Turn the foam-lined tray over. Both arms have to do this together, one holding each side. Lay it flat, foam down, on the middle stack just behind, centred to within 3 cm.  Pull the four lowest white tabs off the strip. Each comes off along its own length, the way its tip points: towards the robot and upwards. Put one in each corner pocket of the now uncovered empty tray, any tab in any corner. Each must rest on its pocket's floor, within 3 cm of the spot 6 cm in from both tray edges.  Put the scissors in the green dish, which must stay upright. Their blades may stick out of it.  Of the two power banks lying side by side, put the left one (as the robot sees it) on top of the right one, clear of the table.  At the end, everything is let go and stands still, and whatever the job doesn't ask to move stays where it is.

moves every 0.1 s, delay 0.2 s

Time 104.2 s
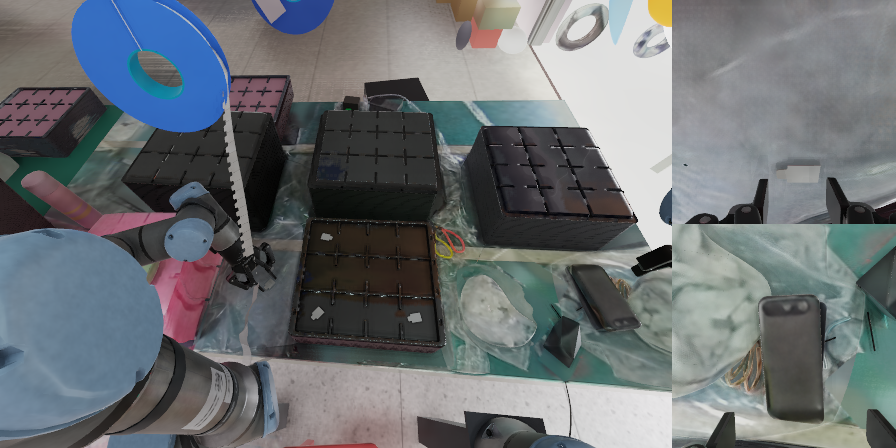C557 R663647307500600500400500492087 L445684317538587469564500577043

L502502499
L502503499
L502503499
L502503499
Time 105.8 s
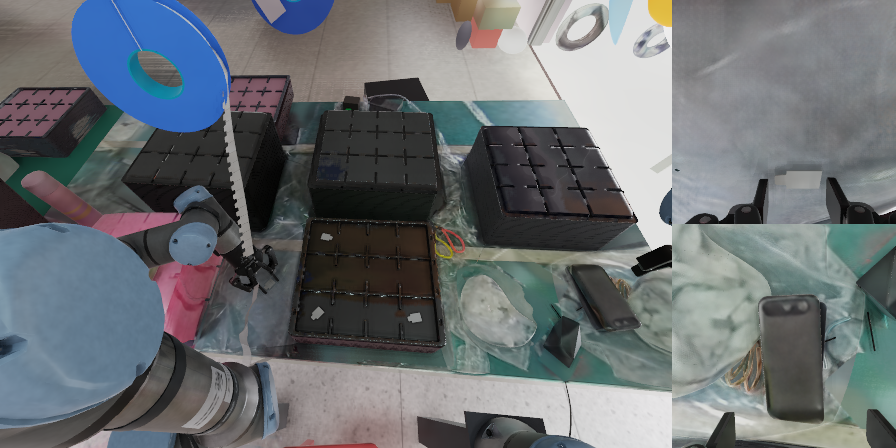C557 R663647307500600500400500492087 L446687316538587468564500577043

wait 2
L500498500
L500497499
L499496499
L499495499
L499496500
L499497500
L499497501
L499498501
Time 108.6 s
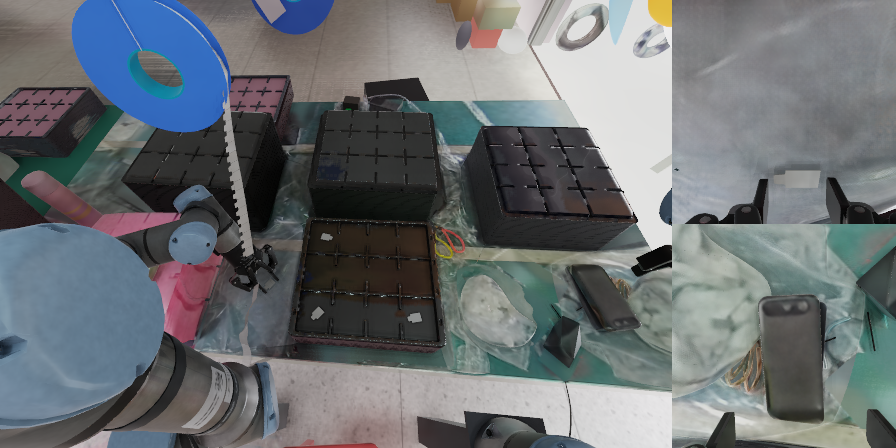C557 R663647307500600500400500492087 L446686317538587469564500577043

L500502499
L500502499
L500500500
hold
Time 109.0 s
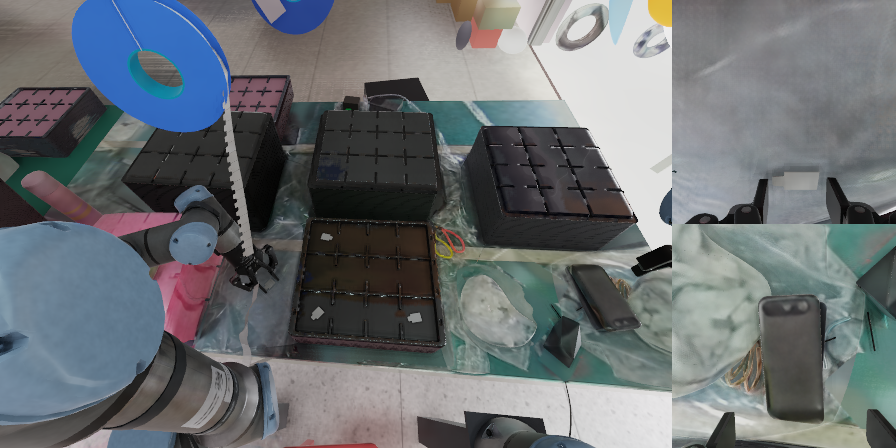C557 R663647307500600500400500492087 L446687317538587469564500577043

L500499500
L500498500
L500497499
L500497499
L500497499
L500498500
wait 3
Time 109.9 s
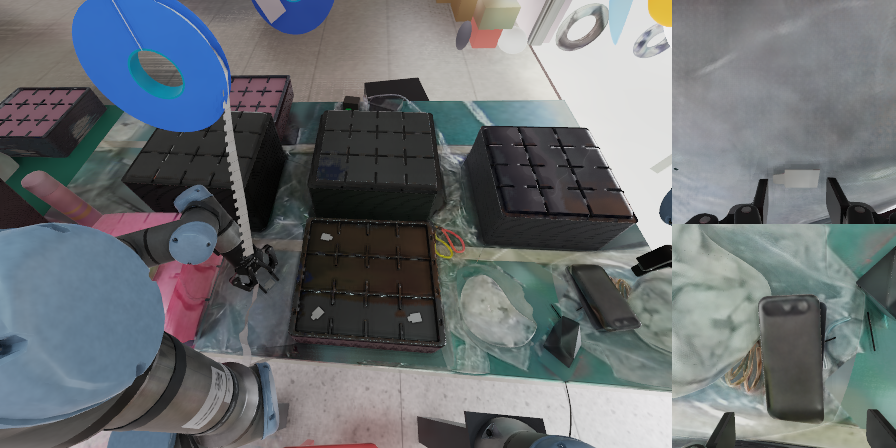C557 R663647307500600500400500492087 L446686317538587468564500577043

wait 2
L499500500500500500460
L500500500500500500460
L500500500500500500460
L500500500
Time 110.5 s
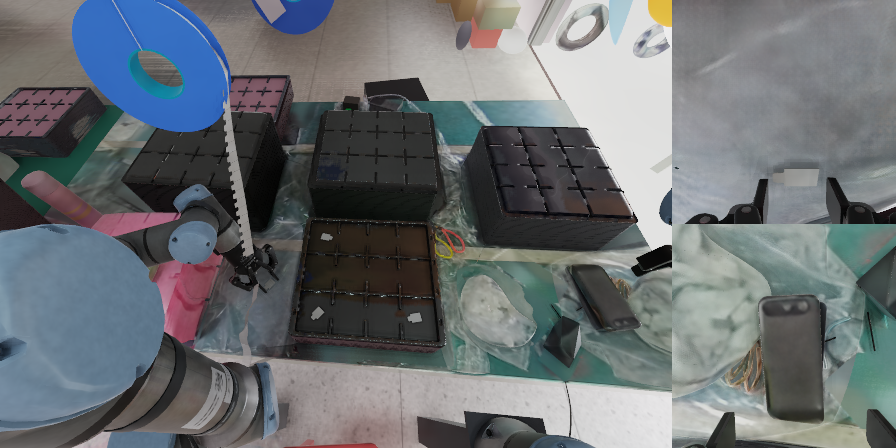C557 R663647307500600500400500492087 L446686317538587468564500577043

L500500500500500500467
L500500500500500500475
L500500500500500500475
L500500500500500500475
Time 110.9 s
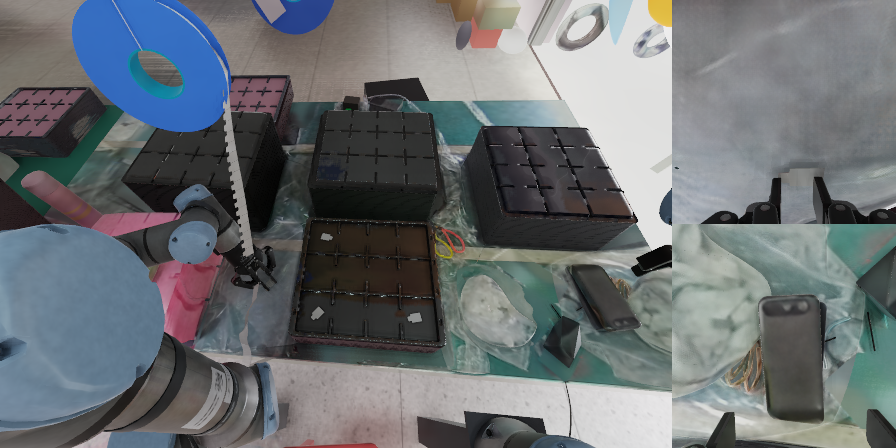C557 R663647307500600500400500492087 L446686317538587468564500577025

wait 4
L499495500
L498490501
L494481505
L489473509
L490477508
L492483506
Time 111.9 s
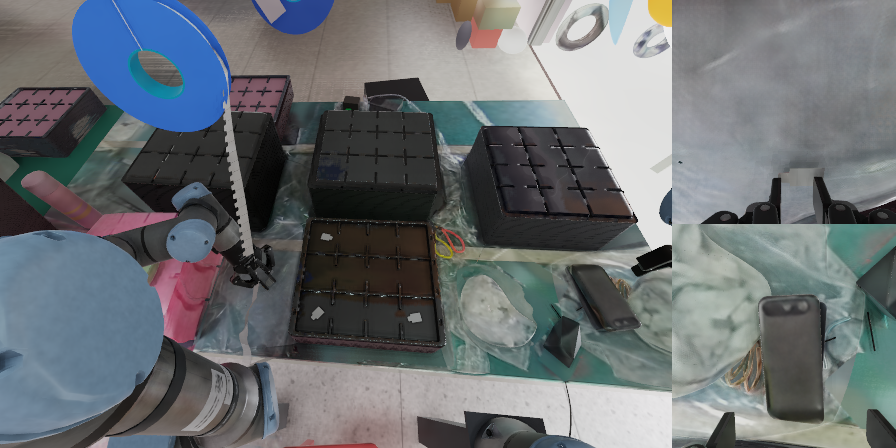C557 R663647307500600500400500492087 L446684317538587468564500577025

L495490503
L497495502
L499497501
hold
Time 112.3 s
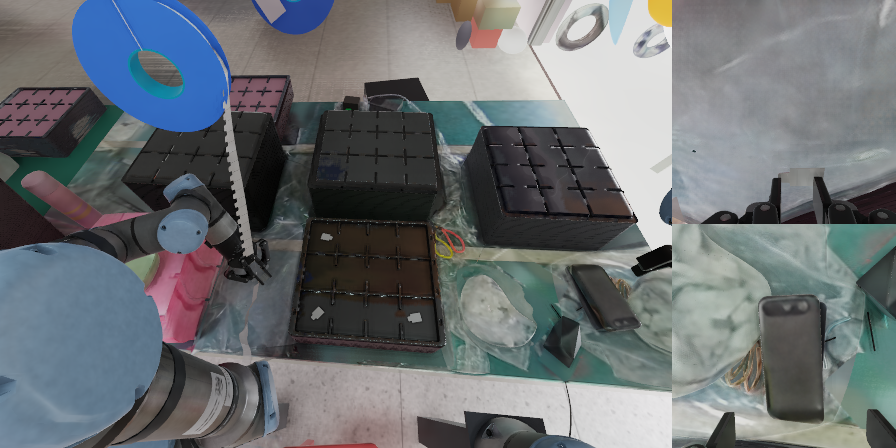C557 R663647307500600500400500492087 L444679319538587468564500577025

hold
hold
hold
hold
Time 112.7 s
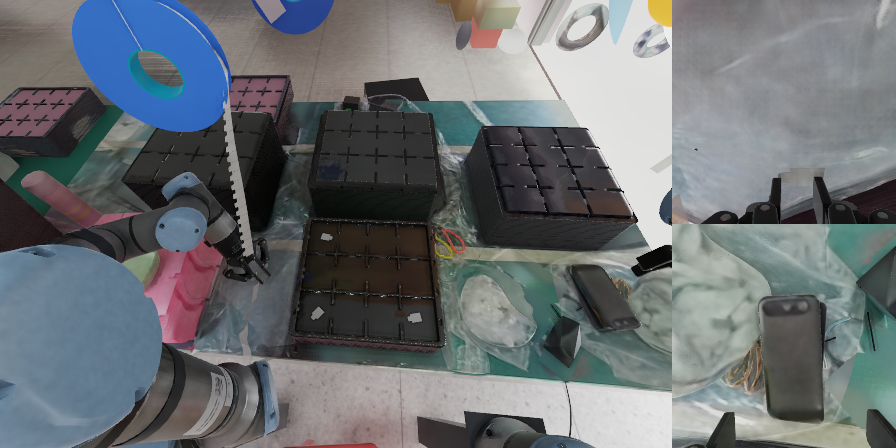C557 R663647307500600500400500492087 L444678319538587468564500577025

L492491498
L483480497
L472464493
L462450490
L463441481500496500490
L466435473500492500490
L477433461500485500490
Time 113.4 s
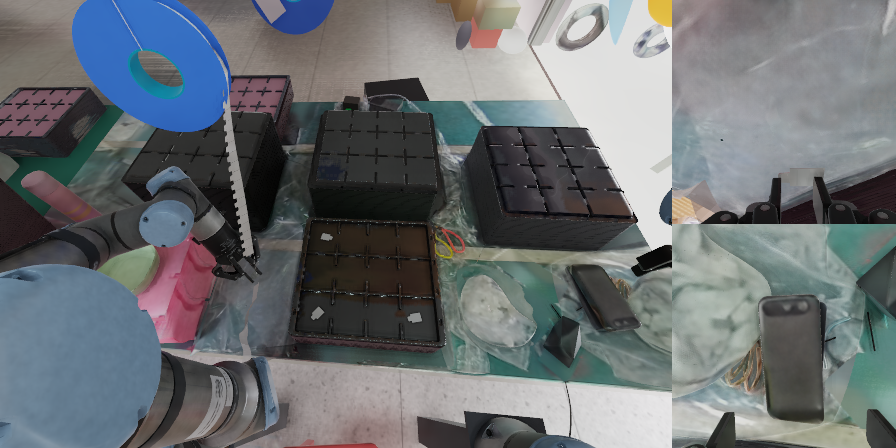C557 R663647307500600500400500492087 L438671318538587468564500577025

L486432451500480500490
L498435445500476500490
L507437441500474500490
L520443444500473500490
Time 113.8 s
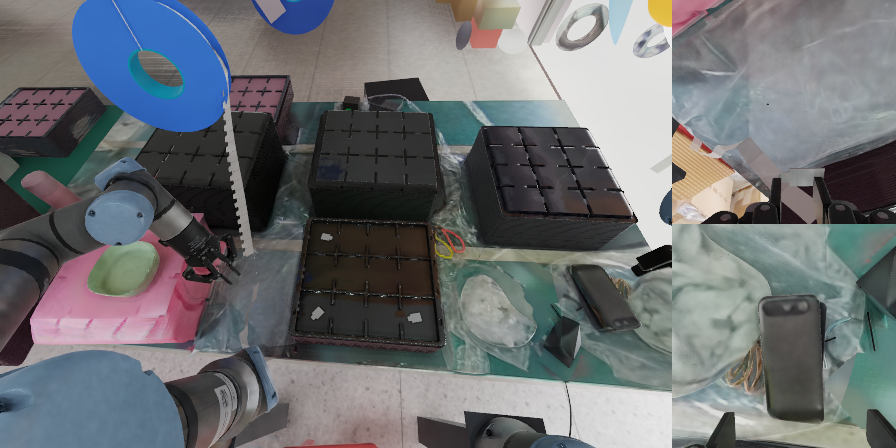C557 R663647307500600500400500492087 L431655310541587473555500583025

L531447447500471500490
L532459459500476500490
L531470470500480500490
L528480479500485500490
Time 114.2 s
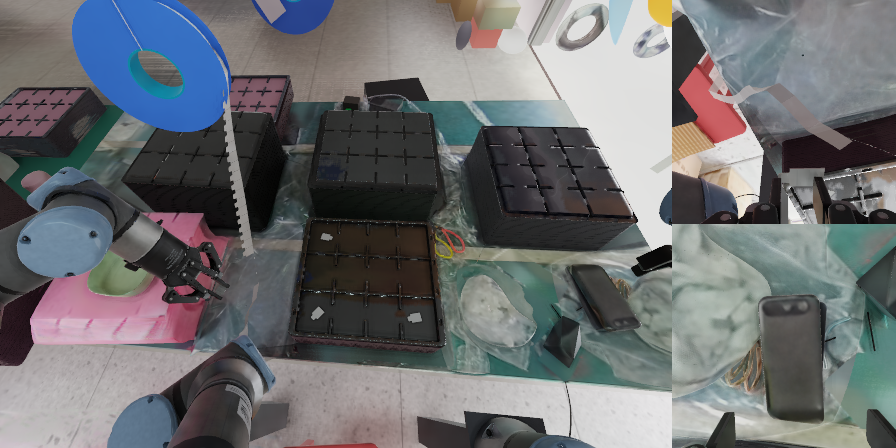C557 R663647307500600500400500492087 L435640296546587483536500593025

L525485485500488500490
L523488488500490500490
L522489489500490499490
L521490490500491499490
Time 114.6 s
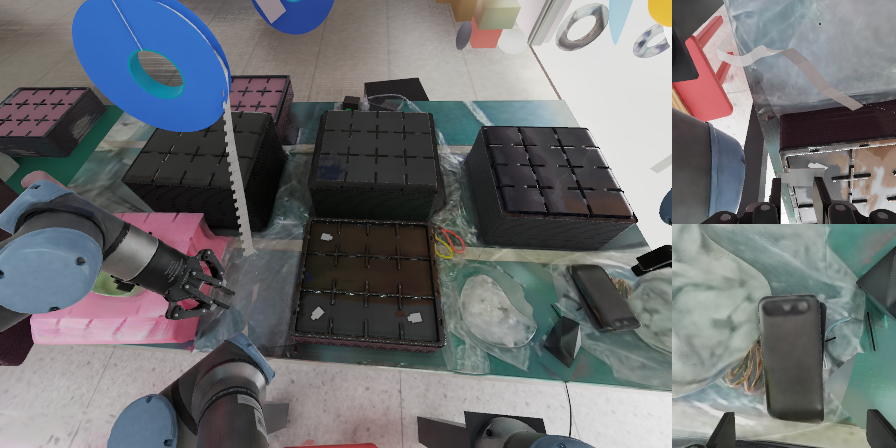C557 R663647307500600500400500492087 L442634290548587490522500598025

L517492492500493499490
L517493493500493500490
L518493493500493500490
L519492492499492500490
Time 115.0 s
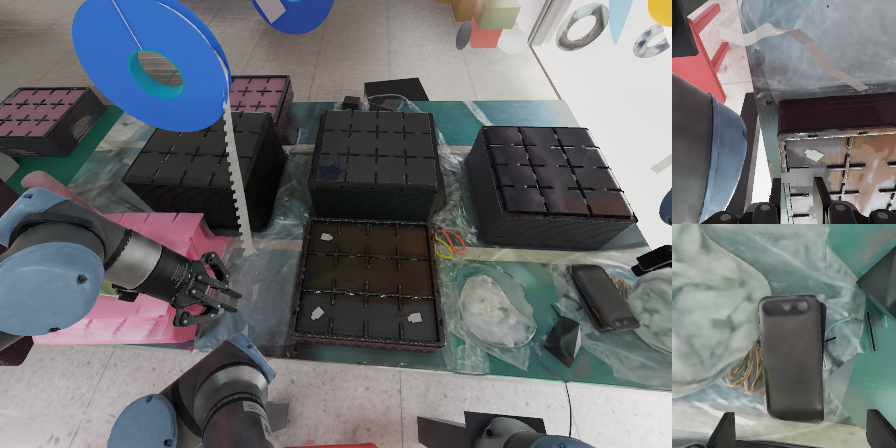C557 R663647307500600500400500492087 L447631288549587494514499599025

L521492492499492500490
L522491492499491500490
L522491492500491500490
L521491492500492500490
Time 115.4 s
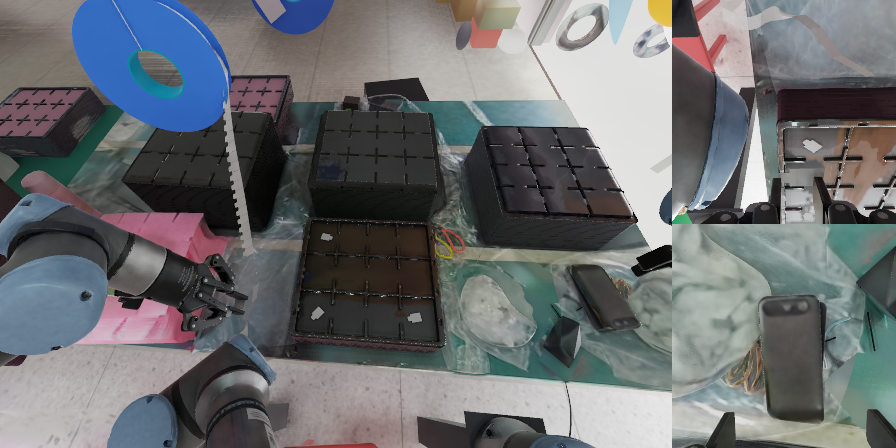C557 R663647307500600500400500492087 L451630286549587496508500600025

L519492493500493500490
L518492493500493500490
L517493494500494500490
L516493494500494500490
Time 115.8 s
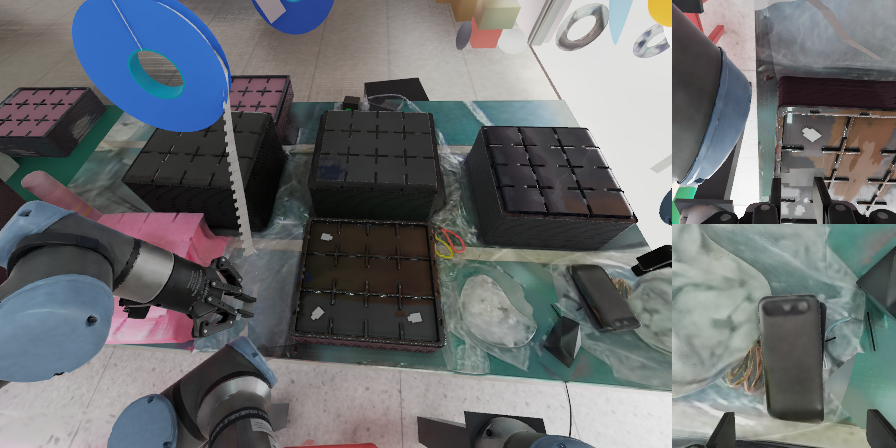C557 R663647307500600500400500492087 L456628285549587500501500600025

L514494495500494500490
L513494495500495500490
L512495496500495499490
L511495496500496499490
